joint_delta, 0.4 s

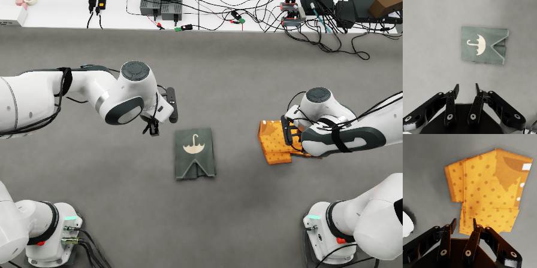R joints 45 -3 -30 -162 -24 145 -52, 301 -461 59, -13 -24 -96, 99 -1 -13, 49. L joints -50 2 3 -136 1 138 32, 340 156 165, 0 0 -100, -99 -17 0, 50. Camera -49 4 1023, 39 -3 -92, -1 -100 3

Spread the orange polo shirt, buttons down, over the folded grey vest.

R498528496499514528490496 L500499500499500500500499
